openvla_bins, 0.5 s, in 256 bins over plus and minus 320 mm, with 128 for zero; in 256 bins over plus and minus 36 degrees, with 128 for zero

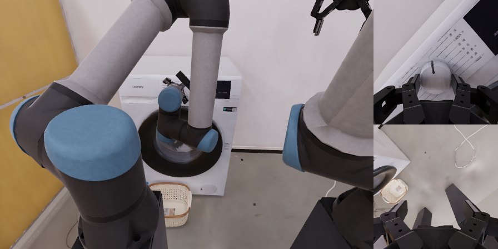R 392 -235 477, 1 84 54, 71 38 -60, 85. L -43 -167 857, 4 -31 95, 69 69 20, 49. Camera 1114, 0 -85 -52

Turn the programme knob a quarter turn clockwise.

127 130 130 128 127 128 255 128 128 128 129 128 126 204
